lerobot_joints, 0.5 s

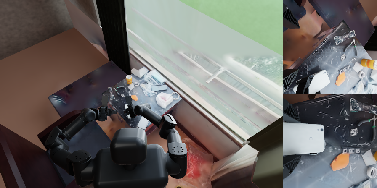R joints -55 -8 66 -59 -87 42 -43, 574 14 42, 49 12 -87, 22 -98 -1, 71. L joints -50 50 -58 -105 105 44 55, 526 176 157, 56 -10 -82, -18 -98 0, 87. Camera -170 -42 1420, 55 -3 -83, -7 -100 0
{"right_j1.pos": -55.1, "right_j2.pos": -8.0, "right_j3.pos": 66.0, "right_j4.pos": -58.6, "right_j5.pos": -86.7, "right_j6.pos": 41.8, "right_j7.pos": -43.4, "right_grip.pos": 75, "left_j1.pos": -50.2, "left_j2.pos": 50.2, "left_j3.pos": -57.6, "left_j4.pos": -105.1, "left_j5.pos": 104.7, "left_j6.pos": 44.4, "left_j7.pos": 55.0, "left_grip.pos": 92}

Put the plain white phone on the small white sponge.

{"right_j1.pos": -55.3, "right_j2.pos": -5.6, "right_j3.pos": 67.5, "right_j4.pos": -52.9, "right_j5.pos": -84.6, "right_j6.pos": 39.8, "right_j7.pos": -40.0, "right_grip.pos": 57, "left_j1.pos": -50.2, "left_j2.pos": 50.2, "left_j3.pos": -57.6, "left_j4.pos": -105.1, "left_j5.pos": 104.7, "left_j6.pos": 44.4, "left_j7.pos": 55.0, "left_grip.pos": 93}
